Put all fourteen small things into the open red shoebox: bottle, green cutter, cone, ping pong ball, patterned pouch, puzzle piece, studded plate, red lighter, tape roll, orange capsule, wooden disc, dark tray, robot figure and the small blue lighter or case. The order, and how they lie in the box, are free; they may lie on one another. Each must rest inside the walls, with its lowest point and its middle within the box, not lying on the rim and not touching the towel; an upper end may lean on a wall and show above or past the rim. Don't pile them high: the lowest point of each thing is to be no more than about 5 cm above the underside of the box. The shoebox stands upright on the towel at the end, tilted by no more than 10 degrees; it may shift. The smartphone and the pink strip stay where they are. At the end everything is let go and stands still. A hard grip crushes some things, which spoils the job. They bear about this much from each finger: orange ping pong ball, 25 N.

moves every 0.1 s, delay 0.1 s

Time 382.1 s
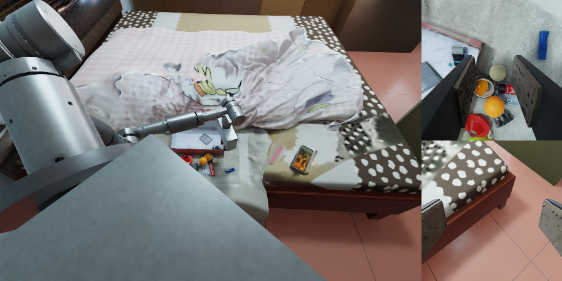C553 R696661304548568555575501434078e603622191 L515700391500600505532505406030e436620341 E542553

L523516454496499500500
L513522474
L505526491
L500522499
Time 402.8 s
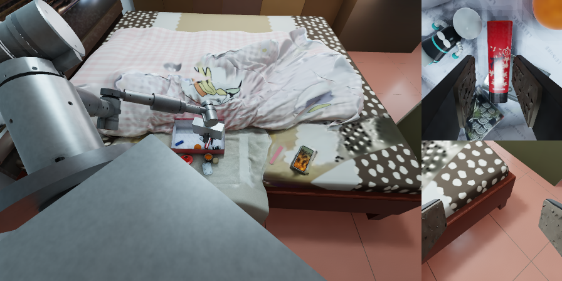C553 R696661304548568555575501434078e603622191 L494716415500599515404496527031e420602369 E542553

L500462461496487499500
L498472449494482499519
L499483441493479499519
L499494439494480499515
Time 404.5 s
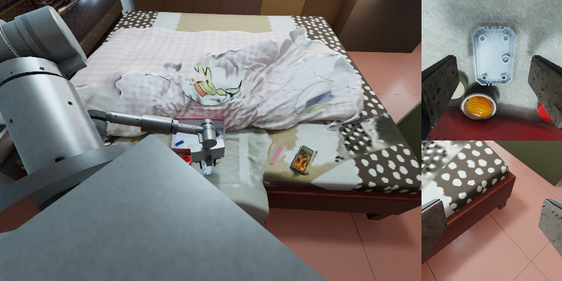C553 R696661304548568555575501434078e603622191 L493718378498600501403499477060e412611353 E542553

L500517499
L501513499
L500507501500500500478
L500501500500500500478
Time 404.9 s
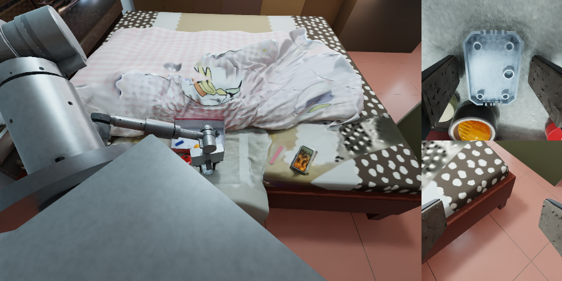C553 R696661304548568555575501434078e603622191 L493726377498600501403498476045e415612352 E542553

L500500500500500500492
L500500500500500500494
L500500500500500500494
L500500501500500500494
L500487501500500500504
L499474501
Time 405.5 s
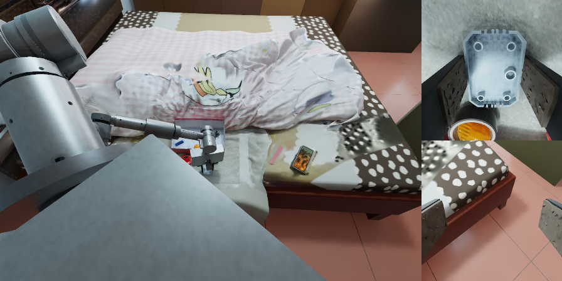C553 R696661304548568555575501434078e603622191 L493725377499600501403499477044e414612352 E542553

L491462513501501500500
L485455524502503500500
L475466537503505500500
L467480547503506501500
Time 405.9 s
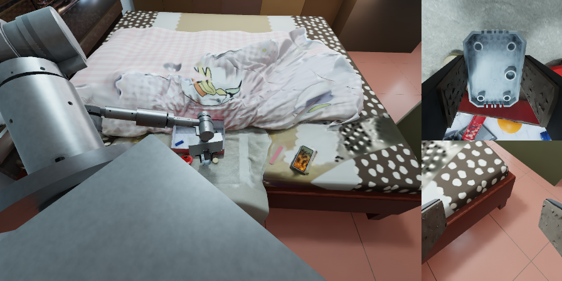C553 R696661304548568555575501434078e603622191 L489707386500600503402501482044e406606357 E542553

L463490552504507501500
L463496552505508501500
L462500552505508501500
L464501551505508500500
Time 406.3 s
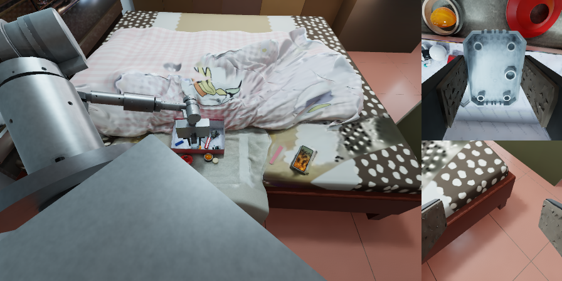C553 R696661304548568555575501434078e603622191 L473705408499600510400499494044e398598363 E542553

L466510550504506500500
L467519548503505501500
L481524533502503500500
L490528520
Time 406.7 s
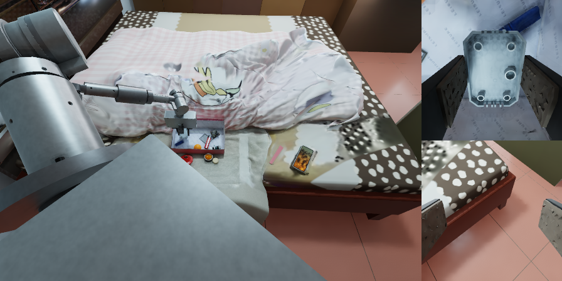C553 R696661304548568555575501434078e603622191 L458713427498599515400498501044e396595366 E542553

L497523509
L500515503
L501507501
L501501501
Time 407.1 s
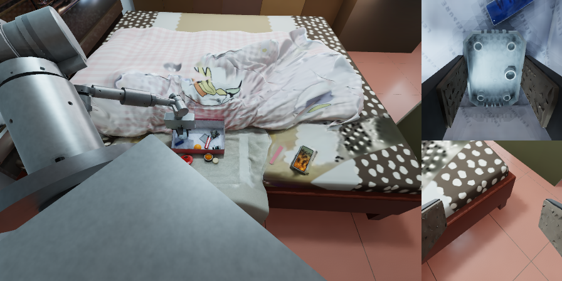C553 R696661304548568555575501434078e603622191 L457719429499599515400499501044e400597366 E542553

L500500500
hold
hold
L500500501500500500514
L500499500500500500510
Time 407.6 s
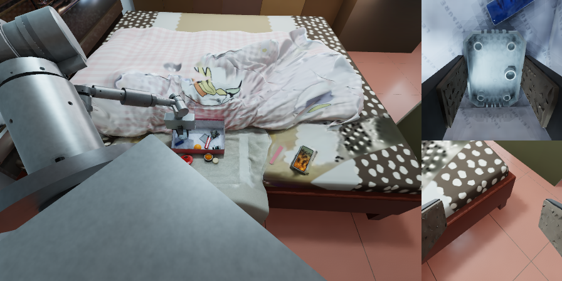C553 R696661304548568555575501434078e603622191 L457720429499599515400499501048e400597366 E542553

L503490496
L506481492
L519476481499492500500
L531476471498485499500
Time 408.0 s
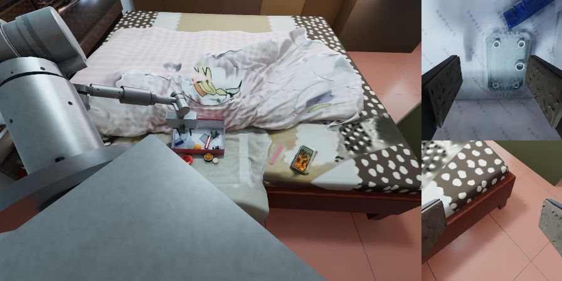C553 R696661304548568555575501434078e603622191 L461714426499599514400499499054e399597366 E542553

L538481466497481499493
L542486463496478499493
L546488462496476498500
L544489463496475498500
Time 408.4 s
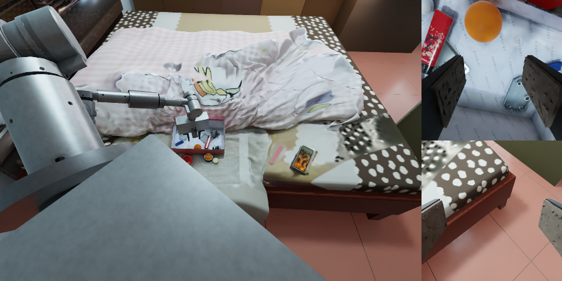C553 R696661304548568555575501434078e603622191 L477707411497600509405500468048e404601363 E542553

L545488462496475498500
L544488463496476498500
L542497465496481498500
L541506467497485498500
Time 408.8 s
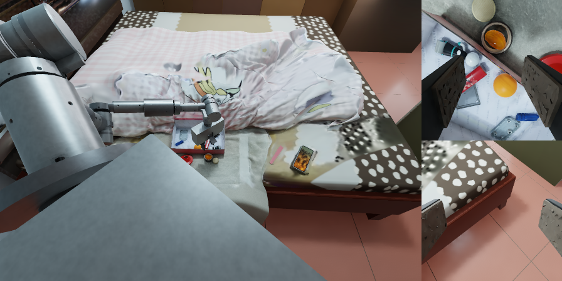C553 R696661304548568555575501434078e603622191 L496703396498600502424499435048e415609359 E542553

L524516481499492499500
L508524493
L502520499
L501514500
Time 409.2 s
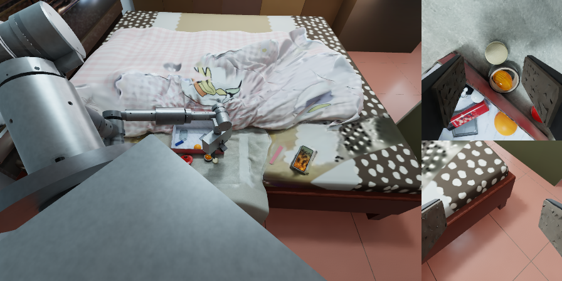C553 R696661304548568555575501434078e603622191 L503711389498600500431499427048e423613355 E542553

L501507500
hold
hold
hold
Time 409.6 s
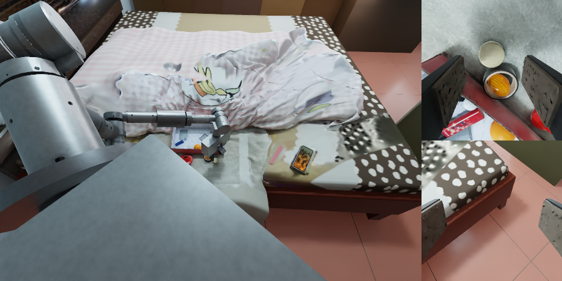C553 R696661304548568555575501434078e603622191 L503713389498600500431499427048e424613354 E542553

L500511500
L500521500
L501523499
L501523499
L501517500
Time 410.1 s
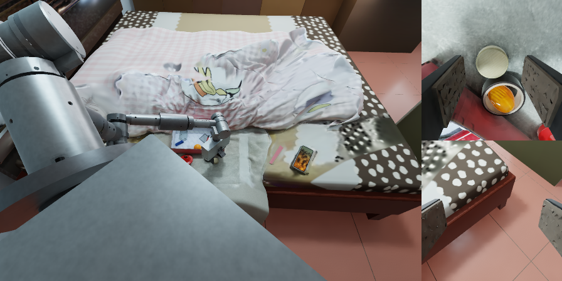C553 R696661304548568555575501434078e603622191 L503721389498600500431499427048e427614353 E542553

L501512500
L501506500499500500476
L501501500500500500476
L500500500500500500492
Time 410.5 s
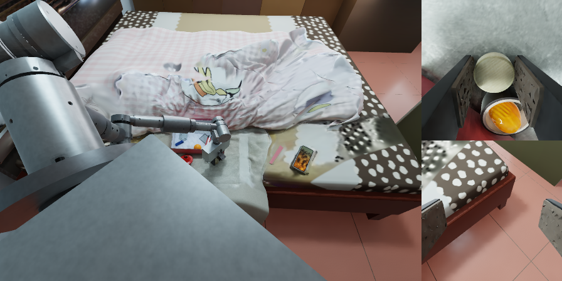C553 R696661304548568555575501434078e603622191 L504726389498600500431498428031e429614353 E542553

L499500499500500500494
L500500500500500500494
L500500500500500500494
L500499500500500500504
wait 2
L500487500
L500474500
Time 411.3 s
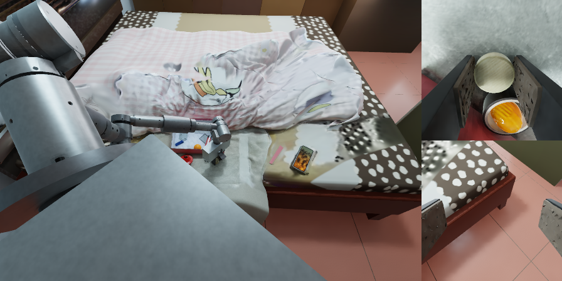C553 R696661304548568555575501434078e603622191 L504724389498600500431499428030e429614353 E542553

L498458501501501500500
L496445504502503500500
L479465522503506500500
L464488538505509500500
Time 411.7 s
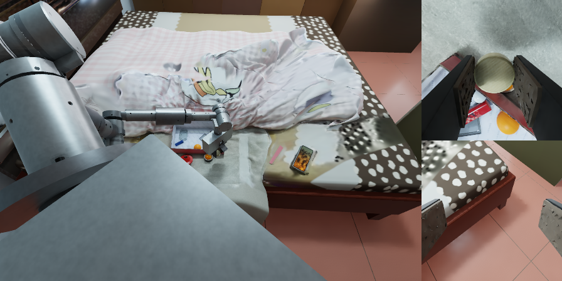C553 R696661304548568555575501433078e603622191 L503705392500600503427502432030e420611356 E542553

L456501544506510501500
L455508544506511501500
L457513544505510501500
L459517543505508501500
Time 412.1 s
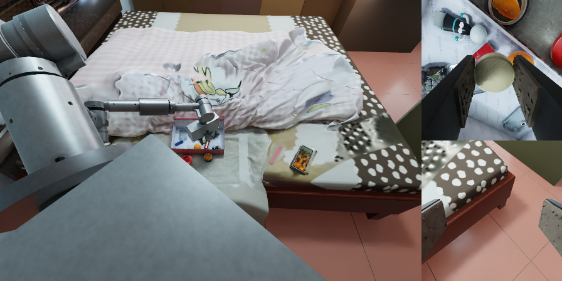C553 R696661304548568555575501434078e603622191 L484708411499599511416506445030e410606360 E542553

L475524529503504500500
L488531515501502500500
L498524506
L500515503
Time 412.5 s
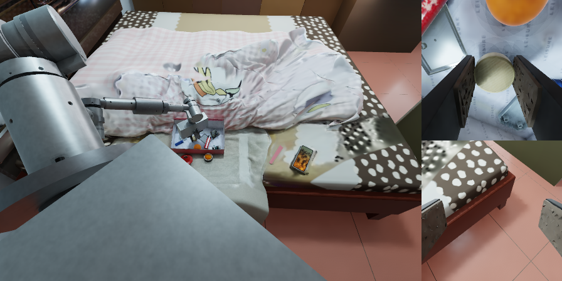C553 R696661304548568555575501434078e603622191 L474718420499599514414506449030e408605361 E542553

L501507501
hold
hold
hold
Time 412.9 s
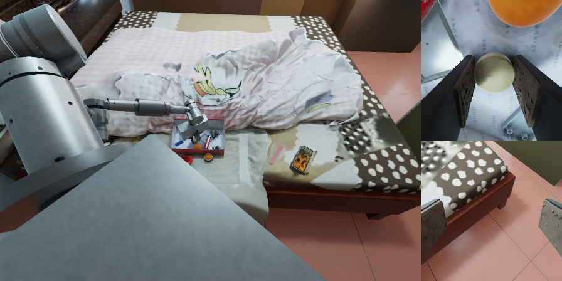C553 R696661304548568555575501434078e603622191 L475721420499599514414506449030e410606361 E542553

hold
L500499500500500500514
L500499500500500500510
L501488498
L501477495
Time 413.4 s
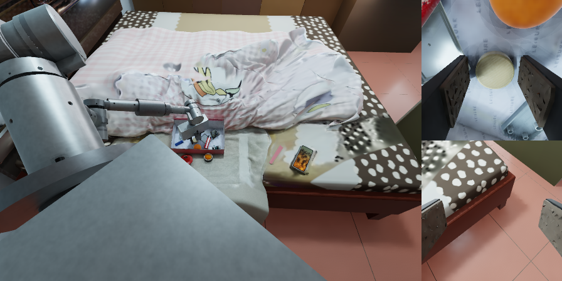C553 R696661304548568555575501434078e603622191 L476720419500599514414507449041e409606361 E542553

L509469483498508501500
L518463472496517502500
L524470464494524503516
L530479459493529502516
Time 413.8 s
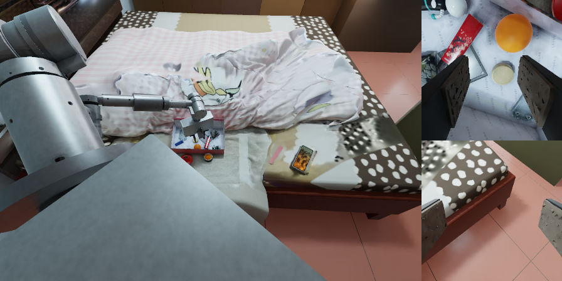C553 R696661304548568555575501434078e603622191 L483705409500600508405502470052e407603363 E542553

L532491460494527502511
L530501462495523502507
L518513477497512501500
L506522493
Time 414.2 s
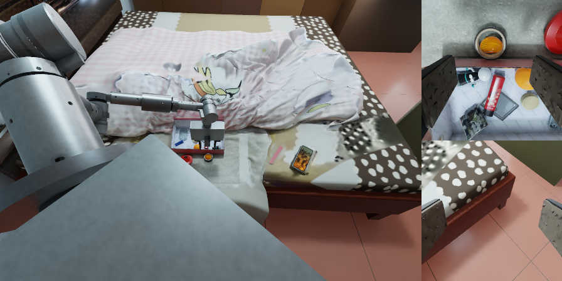C553 R696661304548568555575501434078e603622191 L494705395499600501400499501063e412603365 E542553

L501521498
L500516499
L500507500
hold
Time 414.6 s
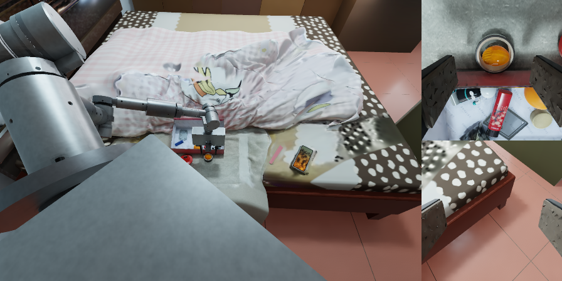C553 R696661304548568555575501434078e603622191 L494712394498600501400498501063e415605364 E542553

hold
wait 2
L500511499500501500500
L500521499
L500523499499501500500
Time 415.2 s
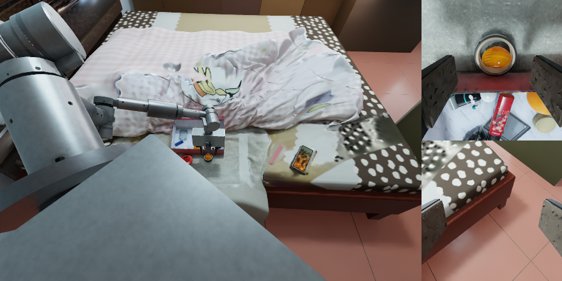C553 R696661304548568555575501434078e603622191 L494715394499600501400499502063e416606363 E542553

L499522499
L500516499
L500512499
L500507500500500500478
